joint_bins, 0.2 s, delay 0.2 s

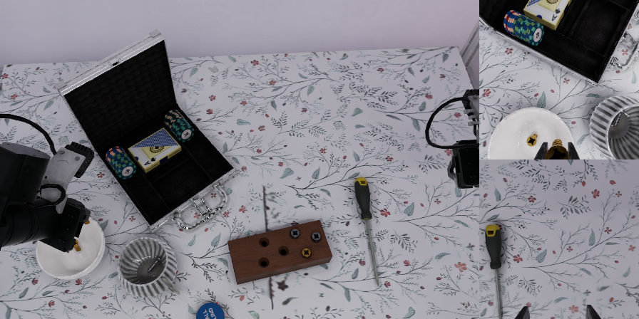R joints 3 89 77 -59 0 3, 344 -379 175, 33 0 -94, 1 -100 0, 44. L joints -27 79 61 -42 1 -1, 303 246 155, 44 -23 -87, -44 -90 2, 14. Camera 17 -18 811, 50 1 -87, -3 -100 -2

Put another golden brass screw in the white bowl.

128 128 128 128 128 128 120 128 128 122 134 126 128 36
